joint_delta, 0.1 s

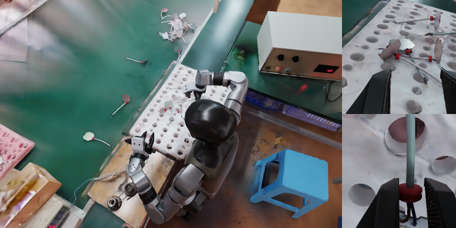R joints -42 -91 41 -11 35 62 55, 213 -298 78, 3 6 -100, 70 -72 -3, 12. L joints -15 38 7 -33 -45 46 -48, 252 43 181, 34 -93 -14, -92 -36 17, 27. Camera -50 303 983, 30 -42 -86, -81 -58 0

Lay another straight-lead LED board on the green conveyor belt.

R487474495492492498518494 L490482502499508504489501
